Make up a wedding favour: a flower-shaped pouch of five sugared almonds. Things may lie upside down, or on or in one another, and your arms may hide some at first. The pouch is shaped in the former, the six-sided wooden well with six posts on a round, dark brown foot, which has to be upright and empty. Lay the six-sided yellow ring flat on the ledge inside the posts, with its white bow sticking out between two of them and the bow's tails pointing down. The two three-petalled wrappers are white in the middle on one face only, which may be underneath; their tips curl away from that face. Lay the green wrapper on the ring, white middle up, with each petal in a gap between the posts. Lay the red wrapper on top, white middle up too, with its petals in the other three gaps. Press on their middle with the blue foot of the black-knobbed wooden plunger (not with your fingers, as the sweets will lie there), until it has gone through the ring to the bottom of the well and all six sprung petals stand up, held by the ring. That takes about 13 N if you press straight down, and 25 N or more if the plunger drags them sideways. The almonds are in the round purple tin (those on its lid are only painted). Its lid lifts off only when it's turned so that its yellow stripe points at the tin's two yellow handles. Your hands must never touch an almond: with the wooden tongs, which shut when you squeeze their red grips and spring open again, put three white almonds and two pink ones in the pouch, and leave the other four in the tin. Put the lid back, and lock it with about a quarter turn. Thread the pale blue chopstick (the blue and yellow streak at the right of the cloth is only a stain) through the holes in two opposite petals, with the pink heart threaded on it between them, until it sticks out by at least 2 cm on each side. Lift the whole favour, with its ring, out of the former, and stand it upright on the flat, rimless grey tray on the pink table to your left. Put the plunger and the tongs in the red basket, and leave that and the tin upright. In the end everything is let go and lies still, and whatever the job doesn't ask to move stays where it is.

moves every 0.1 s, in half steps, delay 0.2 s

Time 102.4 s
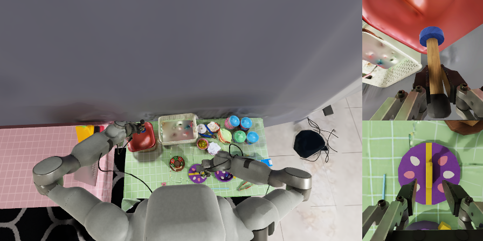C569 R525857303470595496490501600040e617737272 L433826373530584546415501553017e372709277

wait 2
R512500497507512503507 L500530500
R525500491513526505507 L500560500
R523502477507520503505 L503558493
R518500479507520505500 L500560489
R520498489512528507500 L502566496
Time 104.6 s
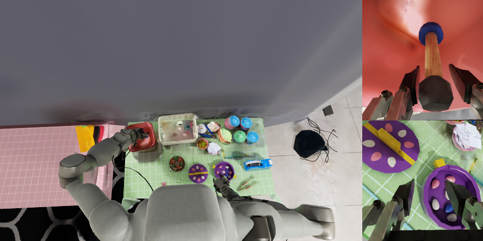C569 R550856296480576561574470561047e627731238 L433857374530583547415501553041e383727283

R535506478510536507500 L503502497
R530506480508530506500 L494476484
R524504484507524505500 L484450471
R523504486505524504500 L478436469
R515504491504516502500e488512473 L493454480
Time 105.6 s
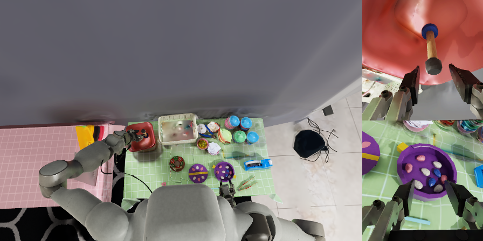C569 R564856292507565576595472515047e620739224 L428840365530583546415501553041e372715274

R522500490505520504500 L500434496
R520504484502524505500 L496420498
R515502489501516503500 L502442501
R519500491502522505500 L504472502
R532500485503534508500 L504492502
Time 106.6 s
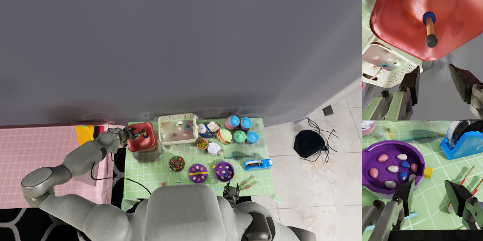C569 R576857287535563569593483468047e613745216 L428824364530583547415501553041e366707266

R533506484502538510500
R531506487502538510500e465512459
R529510484502538512500e458512452
R531512483502536510500
R524512489503530508500
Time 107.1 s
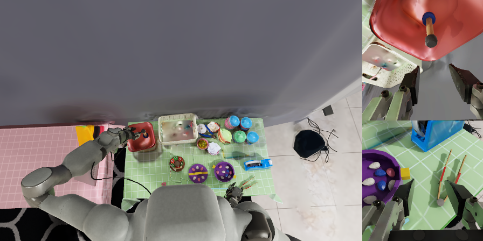C569 R585858284550566556578492438047e606748207 L428823364530583547415501553041e366707266

R520512489502524505500e462512466
R513506495501514503500e462508462
R511506489499512502500
R513506490499512502500
R510506491499512502500
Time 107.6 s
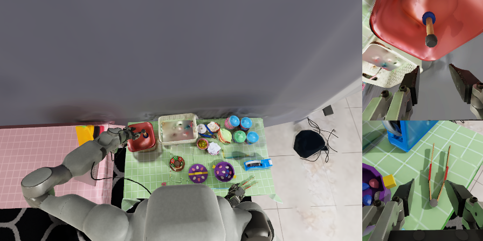C569 R590861282557568546564498423047e598750199 L428823364530583547415501553041e366707266

R509506495501512503500e464506472
R507506494501512503500e458506467
R512506488498512504500
R511506489499510502500
R503502497e479502487
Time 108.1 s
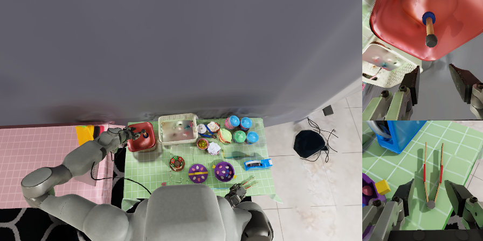C569 R592862281560569540556500417047e592752196 L428823364530583547415501553041e366707266

R499502497e482502486
R501502494
R499502493
R498502495
R498502495
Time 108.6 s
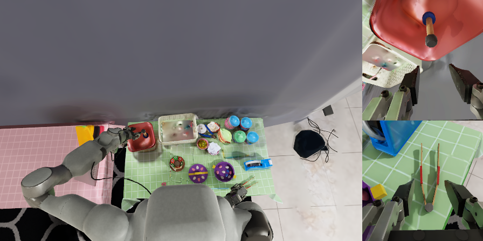C569 R593862281561570538553500415047e589752194 L428823364530583547415501553041e366707266

R500502496
hold
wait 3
R518522510500504500500
R534544521500508500500
R532534522500506500500
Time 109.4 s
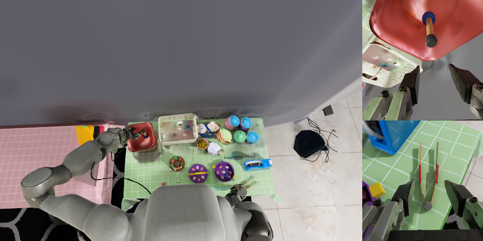C569 R593863281561570538553500415047e589753194 L428823364530583547415501553041e366707266

R525524517e475516502
R522524514e470514498
R517514505501504498481
R508504501501502498481
R500500504500500500487
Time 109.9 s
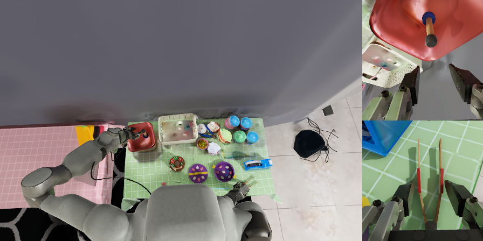C569 R599871285561570536550500414044e585757196 L428823364530583547415501553041e366707266

hold
hold
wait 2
R500456500
R500412500
R481402509494494508500
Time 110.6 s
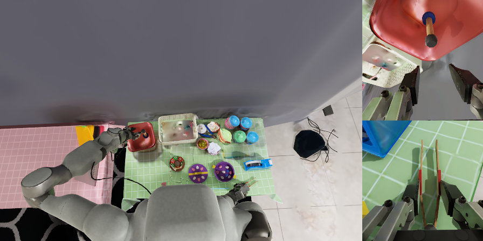C569 R600870285562570535550499413030e585756196 L428823364530583547415501553041e366707266

R464414513488488519500
R459432520486486522500
R458450517484484523500e536468496
R457458519482482523500e531476504
R460460518482484523500
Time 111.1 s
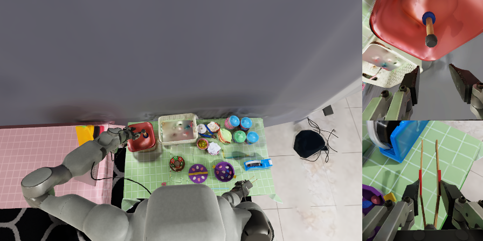C569 R594852285550581531557496418030e596746193 L428823364530583547415501553041e366707266

R462460518482484521500
R461460520482484521500
R460460522484484523500
R462460523484484522500
R463460521482484521500
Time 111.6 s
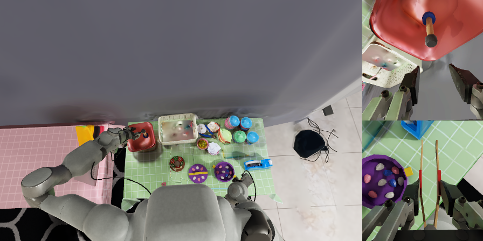C569 R582844287527595519570494429030e605742197 L428823364530583547415501553041e366707266

R462462523482484523500
R466460525484484522500
R466462523484484522500
R481478518491444511500e581444586
R502492516500406500500e605404601
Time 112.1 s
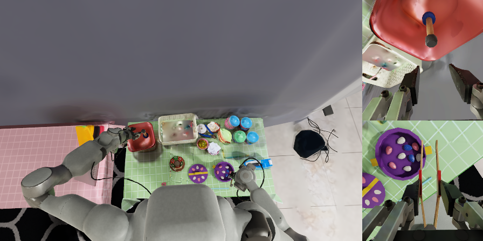C569 R571834289503600502581499441030e613740209 L428823364530583547415501553041e366707266

R508502492498392495500
R499504491498394499500
R505502493498394499500e563332694
R519500491498388495500e527338692
R518500488497416497500e510380641
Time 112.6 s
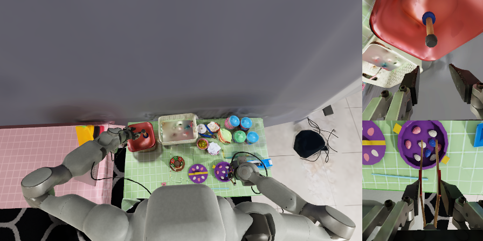C569 R568833292499600503599501516030e633718236 L428823364530583547415501553041e366707266

R537498485499390493500e497360655
R552496485498362490500e481346668
R562496481498336488500e473348660
R577494478499312487500e462346660
R598492474500296480500e447340665
